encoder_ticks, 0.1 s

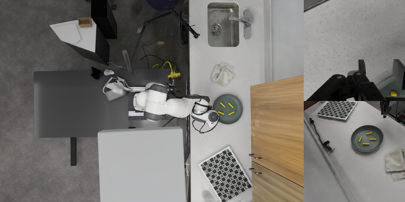R joints -1 -12 -14 -153 1 145 8, 416 -101 100, 8 4 -100, 40 91 7, 41. Camera -26 -46 2010, 1 2 -100, 100 -1 1
2032,1917,1889,310,2057,3700,2142,41

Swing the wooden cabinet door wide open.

2028,1898,1890,298,2036,3699,2168,40
